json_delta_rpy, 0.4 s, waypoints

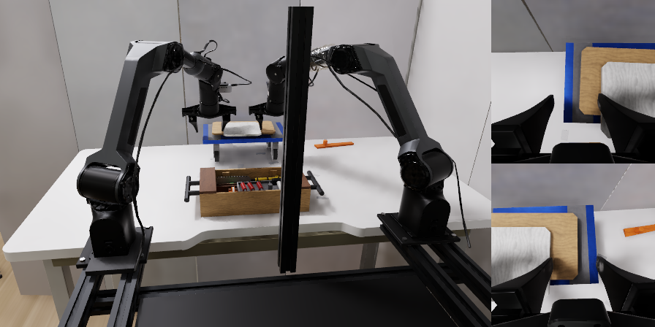R 499 -90 112, 46 -2 -89, -3 -100 1, 75. L 504 115 112, 48 1 -88, 1 -100 0, 75. Camera -617 126 475, 91 -10 -40, -11 -99 0

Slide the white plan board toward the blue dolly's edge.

{"right": {"position": {"x": -13.5, "y": 5.6, "z": -2.0}, "rotation": {"roll": 0.4, "pitch": 0.1, "yaw": 0.8}, "grip": 0.76}, "left": {"position": {"x": -16.6, "y": -4.2, "z": -2.0}, "rotation": {"roll": 0.2, "pitch": 1.1, "yaw": -1.5}, "grip": 0.76}}
